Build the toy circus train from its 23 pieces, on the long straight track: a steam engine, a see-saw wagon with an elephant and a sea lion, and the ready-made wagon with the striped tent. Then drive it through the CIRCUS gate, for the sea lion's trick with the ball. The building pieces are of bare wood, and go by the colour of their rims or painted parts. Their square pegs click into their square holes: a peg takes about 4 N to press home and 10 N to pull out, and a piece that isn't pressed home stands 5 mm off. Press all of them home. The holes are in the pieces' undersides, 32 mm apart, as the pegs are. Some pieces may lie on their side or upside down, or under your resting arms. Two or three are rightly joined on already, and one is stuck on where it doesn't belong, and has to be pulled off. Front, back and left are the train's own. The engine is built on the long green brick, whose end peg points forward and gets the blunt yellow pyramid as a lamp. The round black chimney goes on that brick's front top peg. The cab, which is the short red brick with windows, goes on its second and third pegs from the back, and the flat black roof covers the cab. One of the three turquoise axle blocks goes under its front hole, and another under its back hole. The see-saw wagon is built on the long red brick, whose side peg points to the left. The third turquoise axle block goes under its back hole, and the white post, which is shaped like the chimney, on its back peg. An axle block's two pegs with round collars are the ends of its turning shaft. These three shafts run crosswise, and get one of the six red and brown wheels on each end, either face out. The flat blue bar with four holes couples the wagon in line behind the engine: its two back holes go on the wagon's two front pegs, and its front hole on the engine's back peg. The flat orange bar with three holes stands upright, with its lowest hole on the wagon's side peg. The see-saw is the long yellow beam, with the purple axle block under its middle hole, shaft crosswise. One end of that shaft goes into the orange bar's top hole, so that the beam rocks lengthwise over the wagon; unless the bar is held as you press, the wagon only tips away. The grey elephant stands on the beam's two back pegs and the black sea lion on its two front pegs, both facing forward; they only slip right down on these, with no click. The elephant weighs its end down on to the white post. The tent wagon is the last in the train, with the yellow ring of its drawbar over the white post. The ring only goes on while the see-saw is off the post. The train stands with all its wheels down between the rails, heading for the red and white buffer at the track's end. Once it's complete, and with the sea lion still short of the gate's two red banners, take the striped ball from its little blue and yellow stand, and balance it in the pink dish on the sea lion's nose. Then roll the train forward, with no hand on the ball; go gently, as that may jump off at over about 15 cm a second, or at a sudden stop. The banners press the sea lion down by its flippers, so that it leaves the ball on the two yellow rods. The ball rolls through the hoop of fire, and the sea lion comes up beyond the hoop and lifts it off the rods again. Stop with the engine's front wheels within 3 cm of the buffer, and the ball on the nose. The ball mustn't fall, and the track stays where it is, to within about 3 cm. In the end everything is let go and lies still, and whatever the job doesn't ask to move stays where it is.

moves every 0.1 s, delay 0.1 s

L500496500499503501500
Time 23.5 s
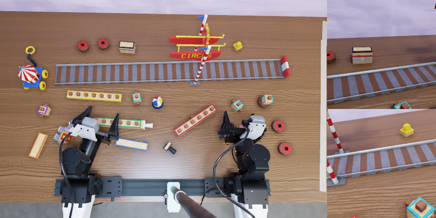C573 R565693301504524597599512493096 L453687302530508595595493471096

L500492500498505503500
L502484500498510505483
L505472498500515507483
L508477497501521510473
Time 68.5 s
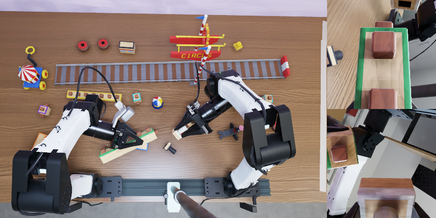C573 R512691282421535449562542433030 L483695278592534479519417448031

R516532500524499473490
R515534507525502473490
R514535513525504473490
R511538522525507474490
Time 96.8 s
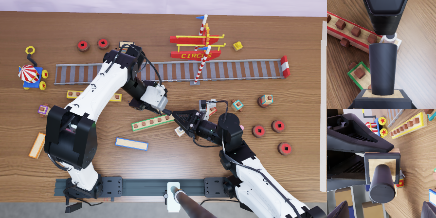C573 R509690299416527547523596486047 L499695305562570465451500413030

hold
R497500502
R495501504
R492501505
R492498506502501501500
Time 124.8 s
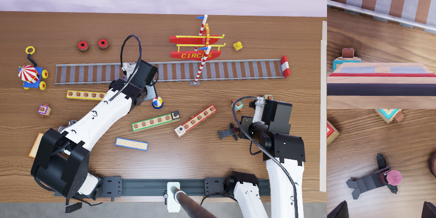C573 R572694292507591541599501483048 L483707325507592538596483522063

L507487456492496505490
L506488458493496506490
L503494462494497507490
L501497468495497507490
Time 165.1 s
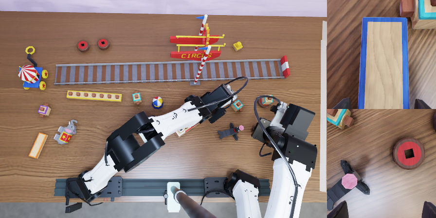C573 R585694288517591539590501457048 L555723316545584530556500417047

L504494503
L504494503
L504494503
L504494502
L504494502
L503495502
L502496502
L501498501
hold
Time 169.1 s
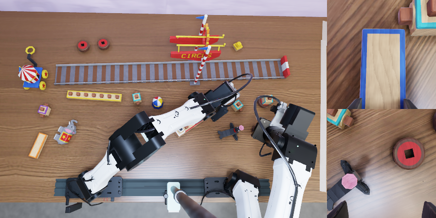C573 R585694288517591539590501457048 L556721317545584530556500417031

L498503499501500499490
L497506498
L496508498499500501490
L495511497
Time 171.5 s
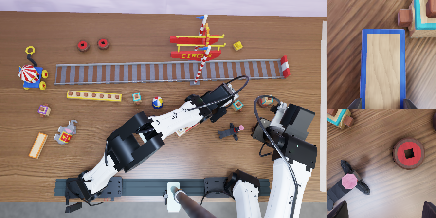C573 R585694288517591539590501457048 L556722317547583531555500417031

L493512496497500504490
L493512496497500504490
L493512496498500504490
L493512496497500504490
L493512496497500504490
L493512496497500504490
L493512496498500504490
L493512496497500504490
L493512496497500504490
L493511496498500504490
L495507497498500502490
L498503498499500501490
L499500499500500500490
L500497500
L500497500500500500518
L500498500500500500518
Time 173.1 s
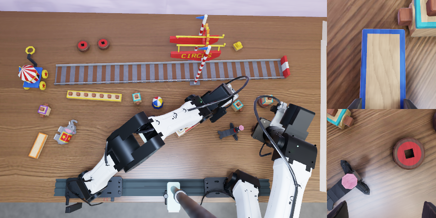C573 R585694288517591539590501457048 L556722317547583531555500417031

L500498500500500500517
L503492502
L507484505503500495500
L510480506504500494500
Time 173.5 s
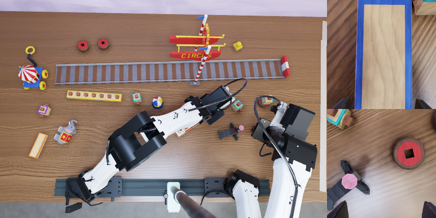C573 R585694288517591539590501457048 L553726315542586528555500417048

L510480506504500494500
L509481506504499494500
L508482506503499495500
L507483505503500496500
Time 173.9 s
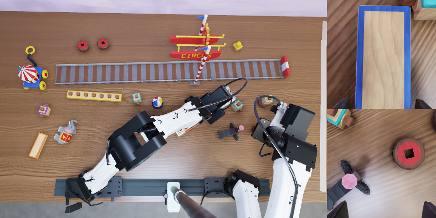C573 R585694288517591539590501457048 L554726316544585529555500417048

L505485503502500497500
L504485503502500497500
L504487503502500497500
L504490503
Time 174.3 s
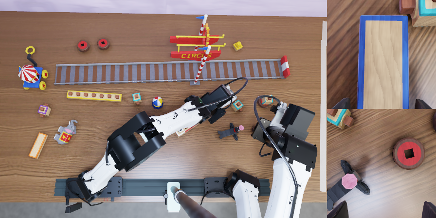C573 R585694288517591539590501457048 L555724316545584530555500417048

L502496501
hold
L499503499
L499503499
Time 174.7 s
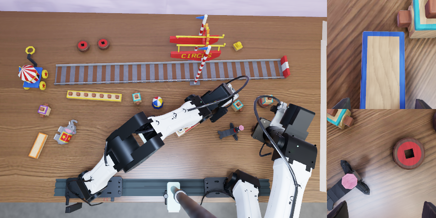C573 R585694288517591539590501457048 L556721317547582531555500417048

L498503499
L499503499
L499503499
L499503499
L499503499
L499503499
L499503499
L494495496
L490488493
L482476489499498501500
L477467485499496501500
L481472488499496501500
R494500502499501501500 L475477489498494501500
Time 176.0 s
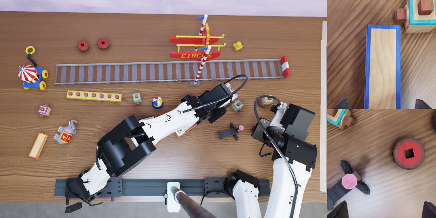C573 R585694288517591539590501457048 L552713314548582532556499417048

R487501504498502502500 L467484490497491503500
R483501505497504503500 L460487488495489505500
R478501505496507504500 L458484490496488504500
R476499505495511504500 L456481494497487503500
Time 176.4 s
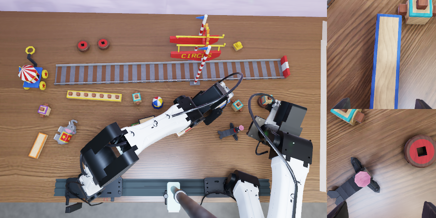C573 R581695290514592537591503458048 L545704311547582533561498421048

R474498506495513504500 L452484496497486504500
R472498506495516505500 L448490497496485504500
R471499506494519506500 L447495497496484505500
R470499506493520507500 L446499495495484505500
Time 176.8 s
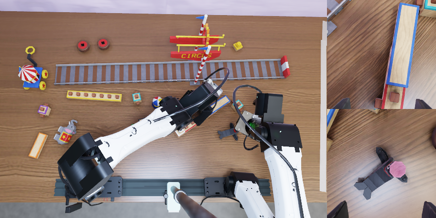C573 R570696293510595530588506453048 L533696309543582537569497428048

R470499506493520507500 L447501494496484505500
R471499506493520507500 L446504493496484504500
R470499505493519507500 L446506493496484504500
R470499505492519507500 L446507494496483504500
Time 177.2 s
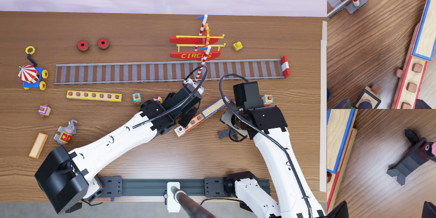C573 R559696296507597522580508440048 L519693307537584541578496438048

R468499504492518508500 L446508494496483504500
R468499504491518508500 L447510493496483504500
R467500503491518509500 L446512492496483505500
R467500503491517509500 L447513491496483505500
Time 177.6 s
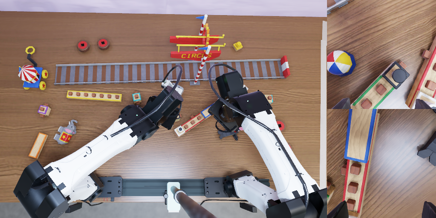C573 R548696300501599515569510428048 L504692306530585544587495451048

R467501502491516508500 L447513491496483505500
R466501502490516508500 L446514490495483505500
R465502503490516508500 L446513490495483504500
R465502503490516508500 L446514490495484505500
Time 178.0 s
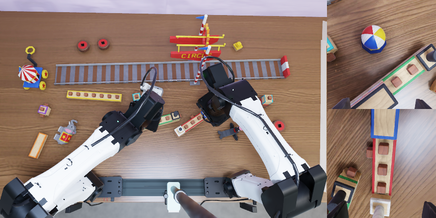C573 R538697303494599508557510419048 L489693304523586546593494465048

R464503502490515508500 L446514489495484505500
R463503503490515508500 L447514488495485505500
R463504503490515508500 L447514487495485505500
R465507504491514508500 L448512486494486505500
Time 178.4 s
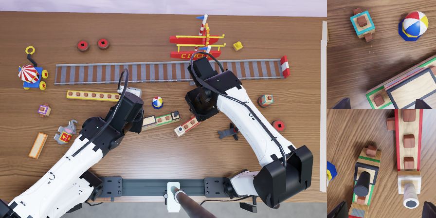C573 R526698305486599501545508411048 L474694302515586548598494480048

R467509503492512507500 L448511486494486505500
R468510503492511506500 L450511485493487505500
R475513501493510505500 L451511483493489504500
R482516500494509504500 L452510482492491504500
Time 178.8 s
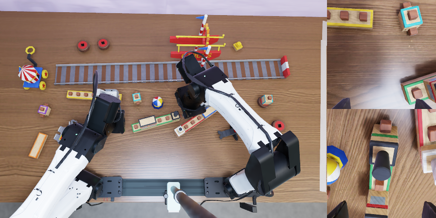C573 R517702307479598496534504406048 L458694300506587549600495497048

R489518497495508504500 L455509482492492504500
R493519494495505502500 L459508483492494503500
R496519493495503500500 L465508483492496502500
R496515494496502500500 L471507484492497502500
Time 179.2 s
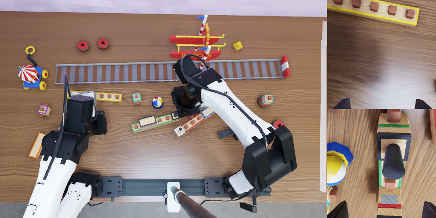C573 R513706308474596496527504404048 L443693298498588548599496512048

R498512494496501499500 L484507487493501501500
R499509492496500498500 L488506489494502501500
R500508492496500498500 L488504492495501500500
R500507492496499498500 L487503493496500500500
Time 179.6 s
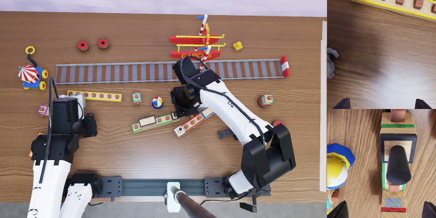C573 R512707309473596497525504403048 L435693295494589545599498516048

R501507492496499498500 L489502494496500500500
R501507491496499497500 L493501495497501500500
R502506492496499498500 L494500495497501500500
R502505493497500498500 L493499496
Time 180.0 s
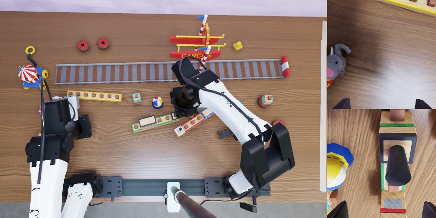C573 R512708308473596496526503403048 L431693294493590543598499518048

R503503495 L492498496498500500500
R502501497 L493498497
L497499497
L499500498
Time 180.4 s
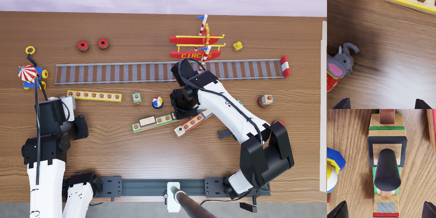C573 R512709307474596494526501403048 L429693293492590543598499519048

L501501498
hold
hold
hold
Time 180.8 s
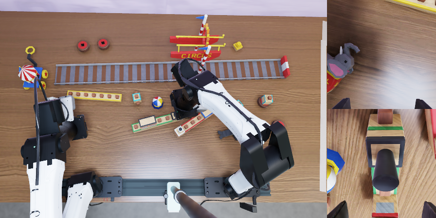C573 R512709306474596493526500403048 L429693293492590543598499518048

hold
hold
hold
R499504500
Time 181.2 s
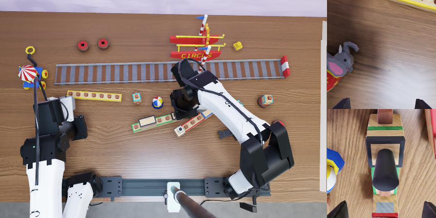C573 R512709306474596493526500403048 L429693292493590542598499518048

R498508500
R496513500
R495515501
R494518502
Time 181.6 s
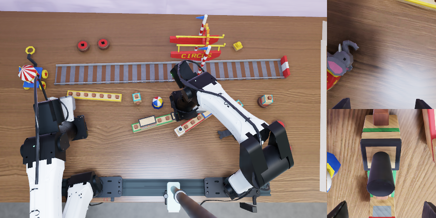C573 R512711305475596493526499403048 L429693292493591542598499518048

R494520503
R493521504
R493521504
R492519505
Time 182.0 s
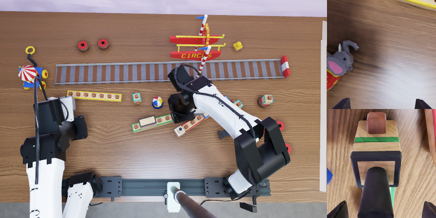C573 R511717304475596492526498403048 L429693292493591542598499518048

R493518504
R494516505
R495514504
R495512505
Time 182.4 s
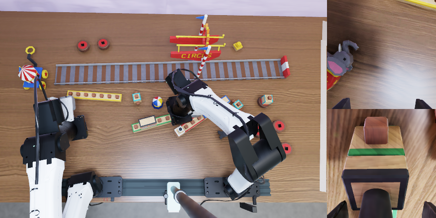C573 R509722304475596492526499403048 L429693292493591542598499518048

R496511504
R496511504
R497511503
R497510503
